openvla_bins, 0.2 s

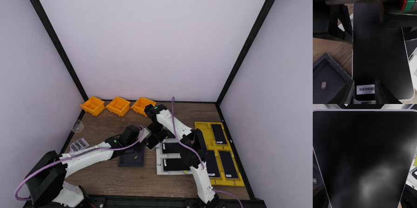R 2 208 843, -2 71 71, 70 52 -49, 76. L -67 222 804, 51 13 85, 68 54 -49, 22. Camera 859, 1 -69 -73

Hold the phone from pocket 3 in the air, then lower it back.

128 128 128 128 128 128 101 125 129 126 128 128 128 64
